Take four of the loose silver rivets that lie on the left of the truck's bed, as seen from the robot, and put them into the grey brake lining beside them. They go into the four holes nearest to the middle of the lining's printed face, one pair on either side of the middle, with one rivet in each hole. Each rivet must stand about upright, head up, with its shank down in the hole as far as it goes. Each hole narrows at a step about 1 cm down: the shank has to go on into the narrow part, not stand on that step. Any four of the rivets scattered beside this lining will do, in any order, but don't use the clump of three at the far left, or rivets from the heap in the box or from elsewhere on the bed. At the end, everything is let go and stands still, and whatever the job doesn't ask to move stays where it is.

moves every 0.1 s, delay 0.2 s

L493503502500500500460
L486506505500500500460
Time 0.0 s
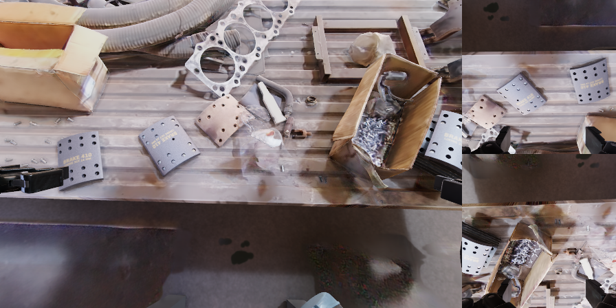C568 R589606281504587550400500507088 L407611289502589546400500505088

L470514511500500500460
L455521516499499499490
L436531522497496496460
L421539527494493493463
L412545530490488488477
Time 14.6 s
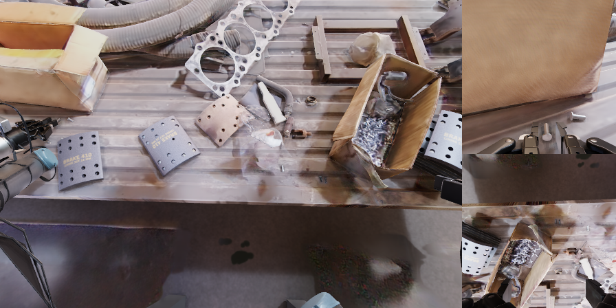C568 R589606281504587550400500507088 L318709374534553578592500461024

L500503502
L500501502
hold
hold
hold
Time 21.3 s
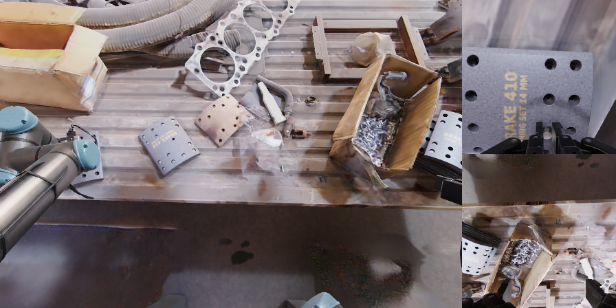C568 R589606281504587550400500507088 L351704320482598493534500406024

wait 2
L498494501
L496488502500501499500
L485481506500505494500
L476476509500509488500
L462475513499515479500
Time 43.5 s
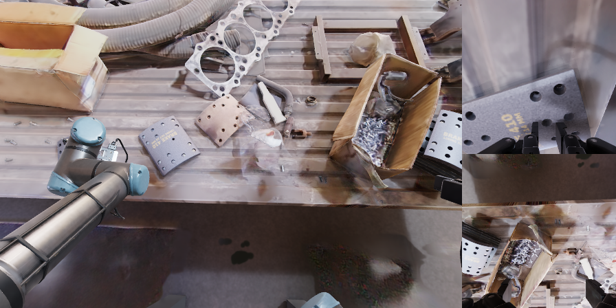C568 R589606281504587550400500507088 L360700323445584500494497400024

L461449503499499475540
L454449504499499474537
L451453504499500478524
L449458504499500483524
L453465504500500488516
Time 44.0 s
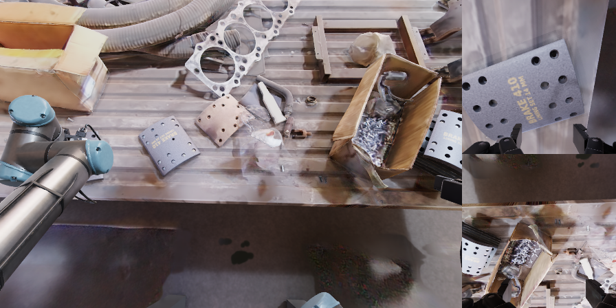C568 R589606281504587550400500507088 L350686324466594498495496400072

L457472504500500493500
L466480503500500496500
L473486502
L483491501
L490496500
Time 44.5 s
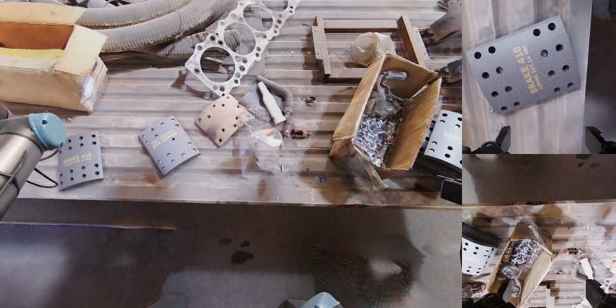C568 R589606281504587550400500507088 L338676326475597499494497400087

L495498500
L497500500
hold
hold
hold
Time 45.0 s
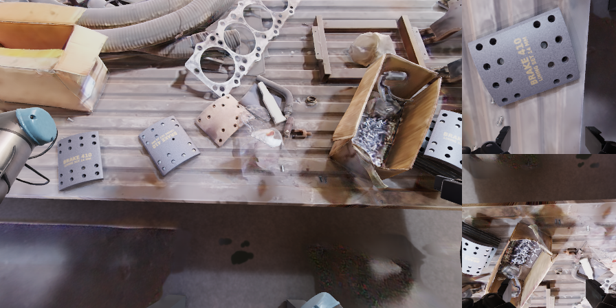C568 R589606281504587550400500507088 L335674326476597499494497400087

hold
hold
hold
hold
hold
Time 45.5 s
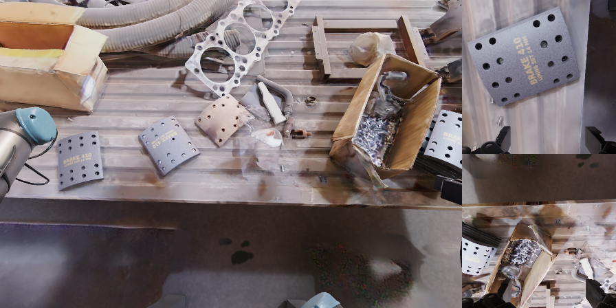C568 R589606281504587550400500507088 L335675326476597498494497400087

hold
hold
hold
hold
hold
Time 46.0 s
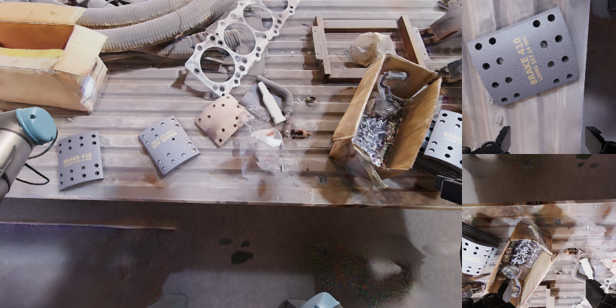C568 R589606281504587550400500507088 L335675326476597498494497400087

hold
hold
hold
hold
hold
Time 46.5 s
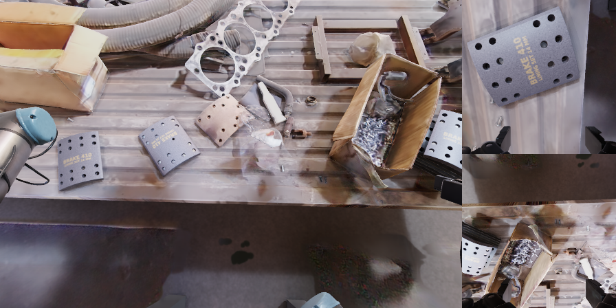C568 R589606281504587550400500507088 L335675326476597498494497400087

done
